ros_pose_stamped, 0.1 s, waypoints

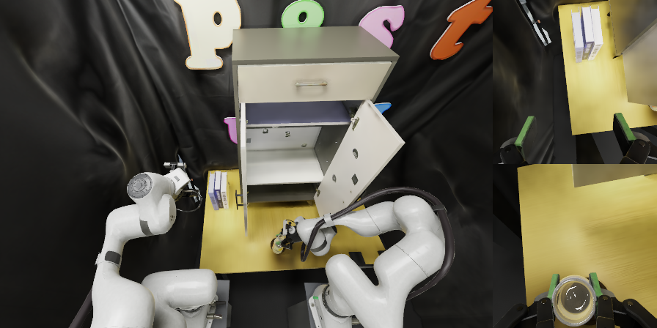R 302 -101 170, 3 69 -72, 99 -10 -5, 40. L 344 355 601, 46 -1 -89, 0 -100 2, 91. Camera -92 64 1339, 64 3 -77, 3 -100 -1
right_pose: {position: {x: 0.3024, y: -0.1009, z: 0.1699}, orientation: {x: -0.696, y: -0.614, z: -0.260, w: 0.266}}
right_gripper: {position: 0.0395}
left_pose: {position: {x: 0.3438, y: 0.3553, z: 0.6007}, orientation: {x: 0.972, y: 0.004, z: 0.236, w: 0.008}}
left_gripper: {position: 0.0908}

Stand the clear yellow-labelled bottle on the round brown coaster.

right_pose: {position: {x: 0.3253, y: -0.1112, z: 0.1682}, orientation: {x: -0.698, y: -0.616, z: -0.275, w: 0.240}}
right_gripper: {position: 0.0002}
